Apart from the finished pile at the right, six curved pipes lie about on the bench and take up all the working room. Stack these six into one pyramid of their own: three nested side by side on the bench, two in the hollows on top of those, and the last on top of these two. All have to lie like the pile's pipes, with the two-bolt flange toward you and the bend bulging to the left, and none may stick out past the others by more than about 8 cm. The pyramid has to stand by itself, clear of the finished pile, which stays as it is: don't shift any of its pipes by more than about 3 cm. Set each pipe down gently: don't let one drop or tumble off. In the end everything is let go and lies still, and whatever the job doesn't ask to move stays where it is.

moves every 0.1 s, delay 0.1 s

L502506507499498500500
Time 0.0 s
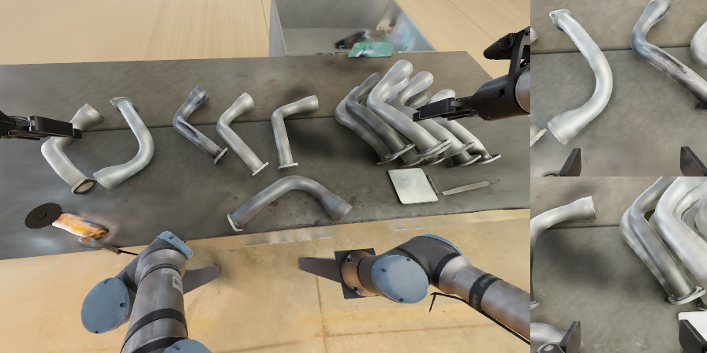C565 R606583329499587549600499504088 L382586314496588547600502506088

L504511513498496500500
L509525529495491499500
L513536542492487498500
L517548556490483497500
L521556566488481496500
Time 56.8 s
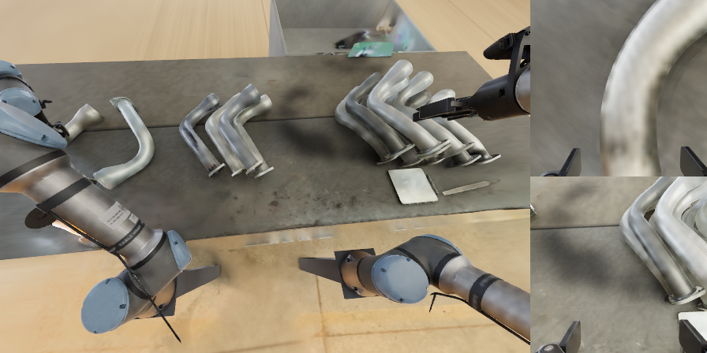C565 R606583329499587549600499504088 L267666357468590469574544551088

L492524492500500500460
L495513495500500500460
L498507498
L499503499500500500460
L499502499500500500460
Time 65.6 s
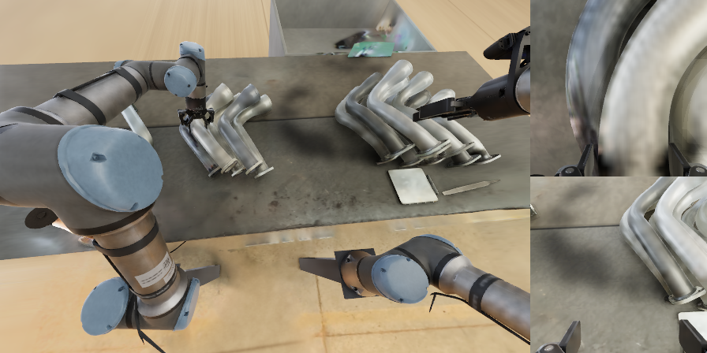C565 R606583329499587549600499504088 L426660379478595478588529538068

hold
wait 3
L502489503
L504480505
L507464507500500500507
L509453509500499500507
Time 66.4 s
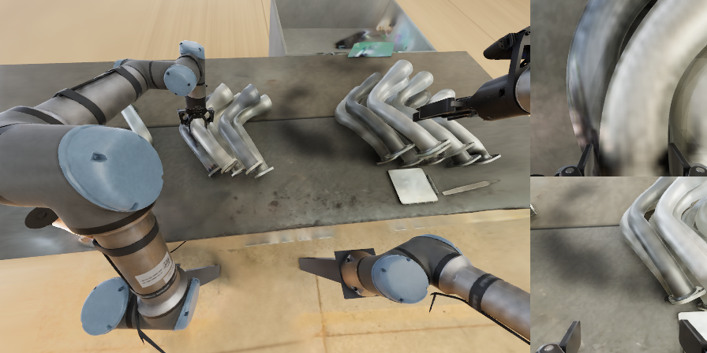C565 R606583329499587549600499504088 L426659379478595478588529538068

L501452507500492500517
L492455504500484501517
L477466501500470501515
L464475499500459502513
L456485498499450502507
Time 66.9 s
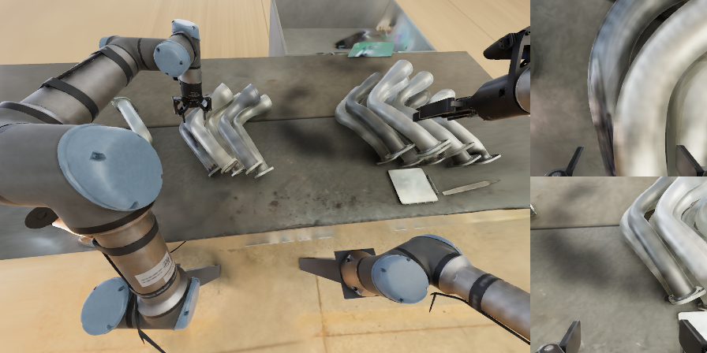C565 R606583329499587549600499504088 L425647381481595475582530548083

L451493498499444503500
L448498498498441502500
L447500498498439502500
L446501498497439502500
L446502498497438502500
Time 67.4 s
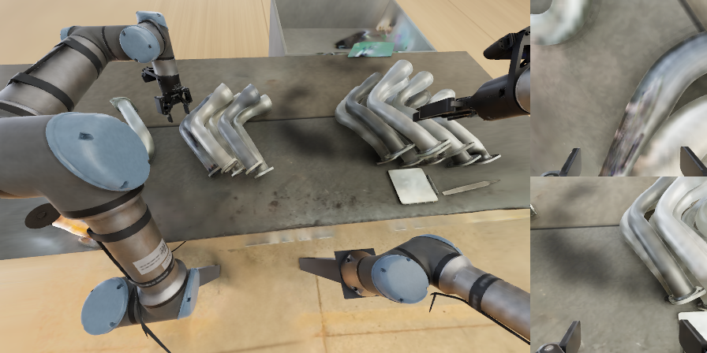C565 R606583329499587549600499504088 L409644380497594466537532587088

L446502498496438501500
L446502499496438501500
L446502499496438500500
L446503499496439500500
L446503498497439499500
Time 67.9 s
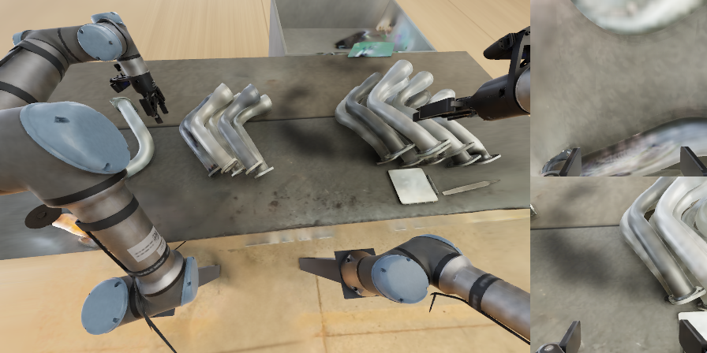C565 R606583329499587549600499504088 L395645380516593467482535592088

L445501499497439499500
L445500499498438499500
L445500499497438499500
L445500500498438498500
L445500500498438498500
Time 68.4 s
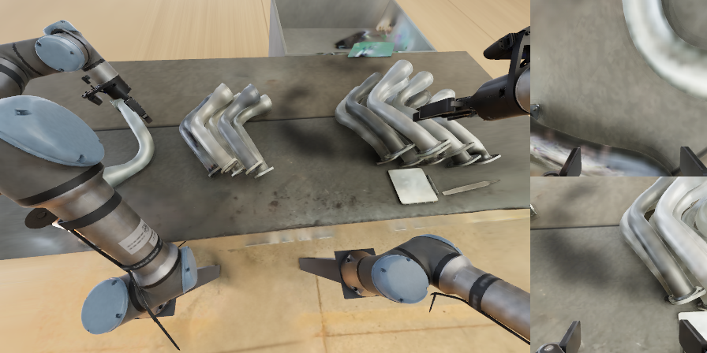C565 R606583329499587549600499504088 L378647380534592481431538562088

L445500500498438497500
L444500500499438497500
L444500500499439497500
L444500500500439497500
L451506501500444497500
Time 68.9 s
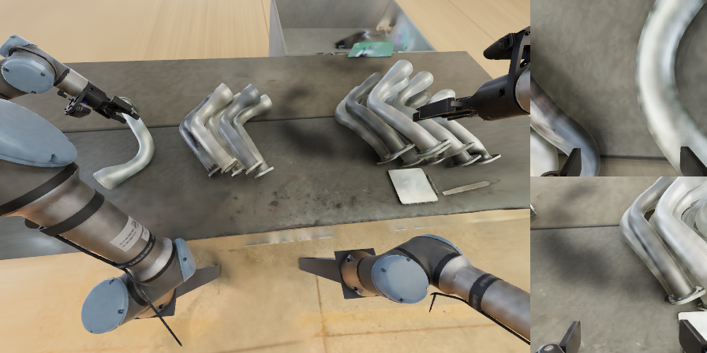C565 R606583329499587549600499504088 L361648380541591505409541507088

L459511503500450497500
L474520506500463497500
L488527508501474498500
L495522507501484499500
L499516505501491499500
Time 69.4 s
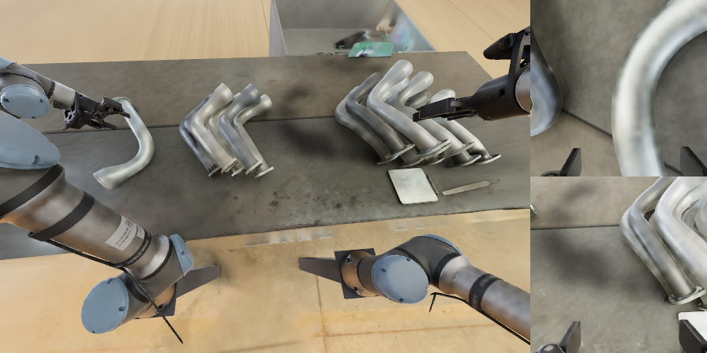C565 R606583329499587549600499504088 L351652381537590523417543466088

L500510503500495500500
L500505501
L500503501
L501501500
hold
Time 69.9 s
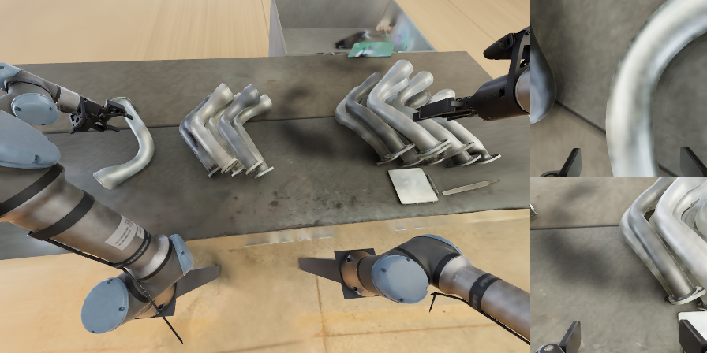C565 R606583329499587549600499504088 L350656382536590526419543461088

hold
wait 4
L503508503
L506518505
L511535511
L516550515
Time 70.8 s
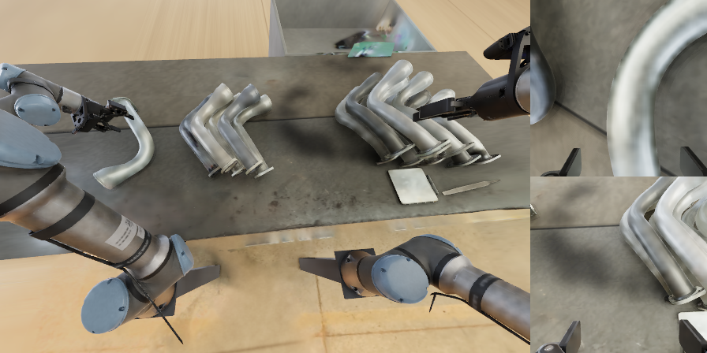C565 R606583329499587549600499504088 L351657383535590526419543461088

L517552515
L517549514
L513536510500500499460
L509524506500500499460
L505514504500500499460
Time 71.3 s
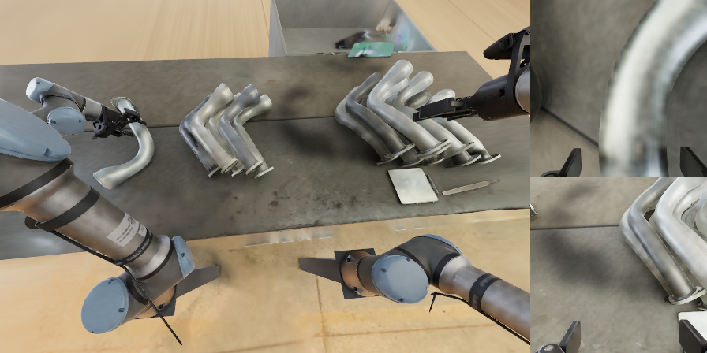C565 R606583329499587549600499504088 L356670387535590526419543461088

L503508502
L502505501500500500460
L501503501500500500460
L501503500500500500460
L501502500500500500460
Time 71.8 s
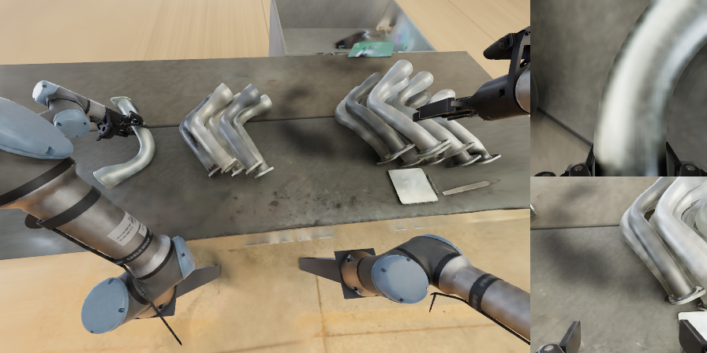C565 R606583329499587549600499504088 L357672388536590526419544461058

L501502500500500500460
L501502500
L501502500
L500502500
L500502500
L500502500
hold
L500502500
L500499500
L500497500
L500494500
L500491500
L501479500
L501466500500501500490
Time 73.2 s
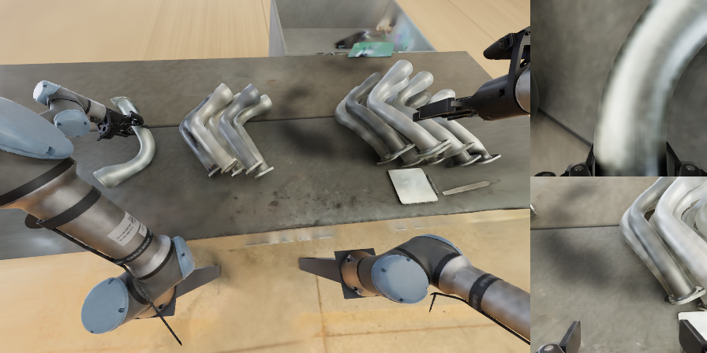C565 R606583329499587549600499504088 L357672387536590525419544461058

L507456500501508501490
L513452499501515501490
L525453496501527501490
L535455494502536501490
L544456492502544501490
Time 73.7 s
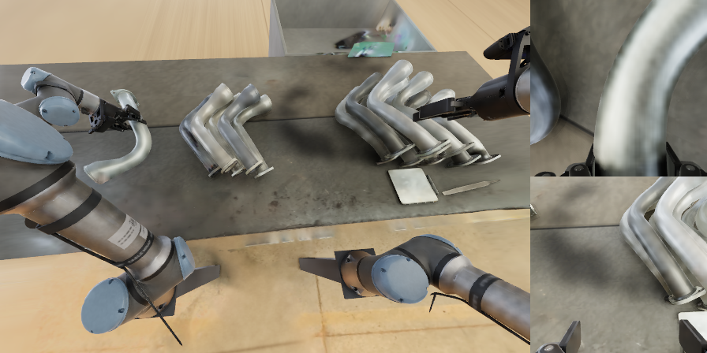C565 R606583329499587549600499504088 L361662387539590521415544470058

L550457491502550500490
L553457490502553500490
L555458490502554500490
L555460489502555500490
L555460489502555500490
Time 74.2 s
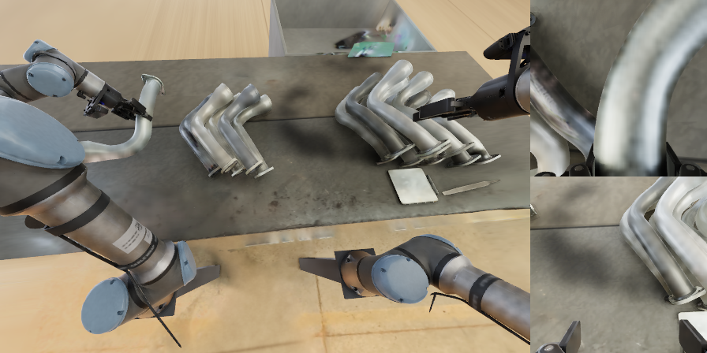C565 R606583329499587549600499504088 L376650384544590501411544516058

L555460489502556499490
L555460489502556499490
L555461489502556499490
L555461489502556499490
L554461489501555499490
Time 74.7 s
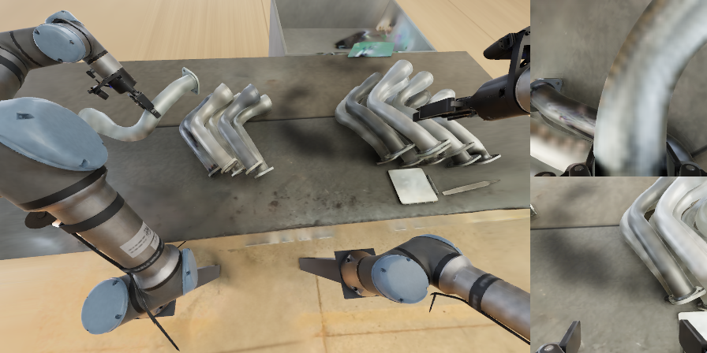C565 R606583329499587549600499504088 L393639380538590477435543563058

L554461489501555499490
L554460489501555499490
L554460489501556498490
L554461490501556498490
L554461490500556498490
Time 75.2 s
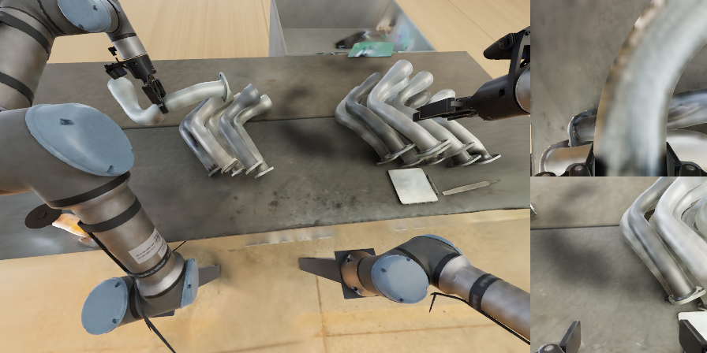C565 R606583329499587549600499504088 L409628377521590461481543588058

L554461490500556499490
L554461490500555499490
L554461491500555499490
L554462491500556499490
L553470491500555499490
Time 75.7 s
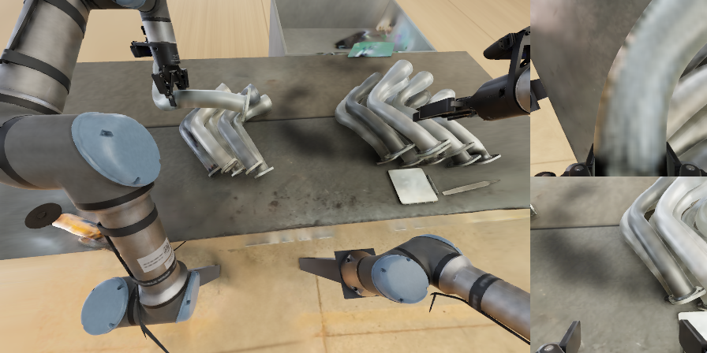C565 R606583329499587549600499504088 L426616374497589455534543584058

L553479491500555499490
L548500492499549499490
L542518494499544499490
L533539495500534499490
L524556496500526499490
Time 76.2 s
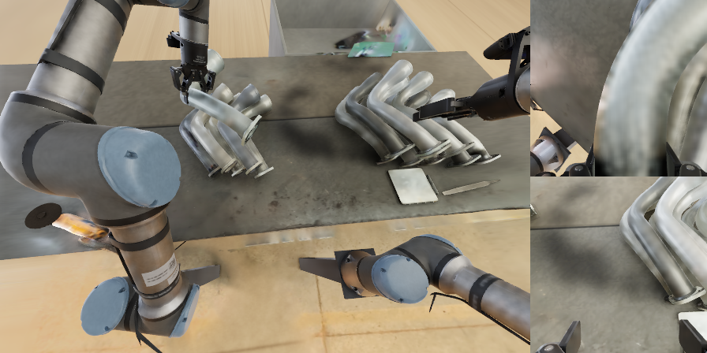C565 R606583329499587549600499504088 L441614371475589462572543554058

L516558497501517500490
L509554498501510500490
L505538499501506500490
L502522499
L500510500
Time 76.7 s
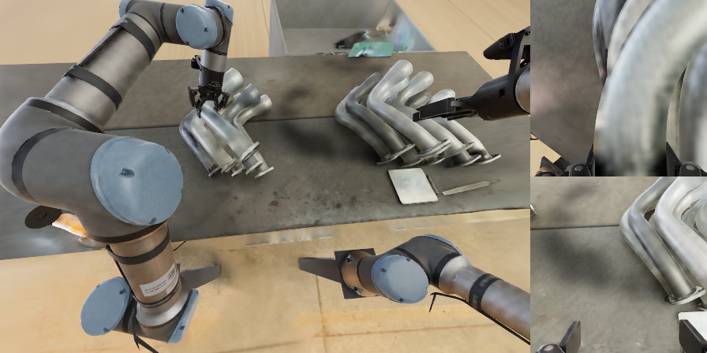C565 R606583329499587549600499504088 L446630370469589466581543540058

L500503500
hold
L499497500
L499496500
L499497500
